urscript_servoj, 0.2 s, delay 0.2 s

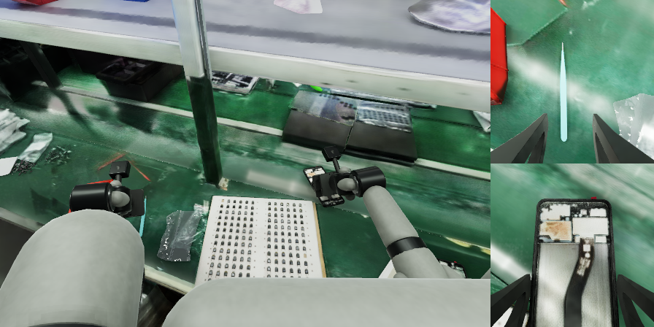R joints 3 15 -6 -101 4 53 -11, 574 -187 55, 60 16 -78, 25 -97 0, 74. L joints 20 23 26 -127 16 74 -12, 451 385 108, 54 9 -84, 16 -99 0, 38. Torso joints 680. Base. Camera 63 60 683, 69 2 -72, 1 -100 -1
servoj([0.0574, 0.2637, -0.1111, -1.7615, 0.0662, 0.9205, -0.1965]) # right
rq_move(46) # right
servoj([0.3513, 0.4033, 0.4551, -2.2139, 0.2837, 1.2894, -0.2022]) # left
rq_move(147) # left
set_torso([0.680])
set_base([0.000, 0.000, 0.0000])

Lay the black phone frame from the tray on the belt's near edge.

servoj([-0.0215, 0.1791, -0.0505, -1.5165, 0.0331, 0.7897, -0.1839]) # right
rq_move(58) # right
